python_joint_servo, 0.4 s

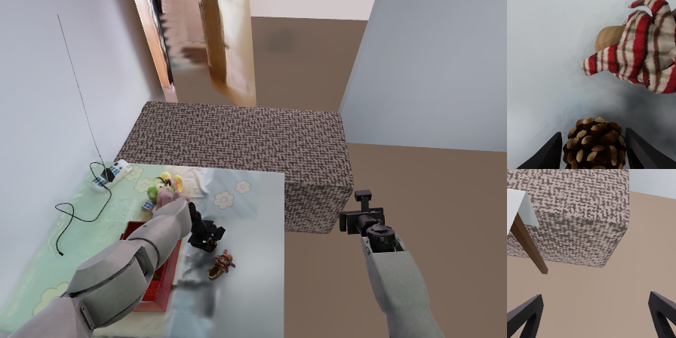R joints 7 -8 0 95 0 -38 0, 584 -286 234, 76 -7 -65, 2 -99 14, 89. L joints 40 21 -69 -24 -11 -27 61, 551 229 31, -24 -38 -90, -93 35 10, 52. Torso joints -47. Base. Camera 159 62 995, 63 0 -78, 1 -100 0
right.servo_j([0.119, -0.144, 0.005, 1.652, 0.003, -0.672, 0.001])
right.gripper.move(0.089)
left.servo_j([0.703, 0.361, -1.204, -0.427, -0.185, -0.475, 1.063])
left.gripper.move(0.052)
torso.move(-0.047)
base.move(0.000, 0.000, 0.000)

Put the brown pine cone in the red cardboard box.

left.servo_j([0.703, 0.363, -1.205, -0.427, -0.184, -0.475, 1.063])
left.gripper.move(0.043)
